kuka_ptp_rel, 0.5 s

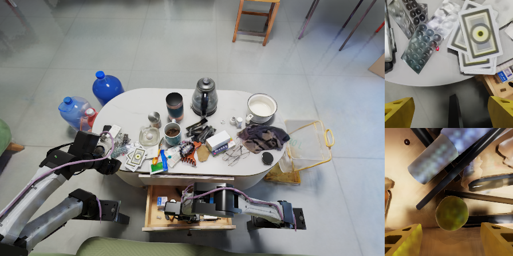R joints 87 150 75 -15 -1 84, 18 -14 -212, -1 -1 -100, 6 -100 1, 52. L joints -19 47 38 -56 3 5, 178 310 115, 38 -18 -91, -42 -91 0, 66. Camera -106 -44 901, 50 3 -87, 4 -100 -1

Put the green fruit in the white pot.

R: PTP_REL {A1 0.27, A2 2.37, A3 1.02, A4 1.36, A5 0.00, A6 0.24}
R: GRIP(51.8)
L: GRIP(65.8)
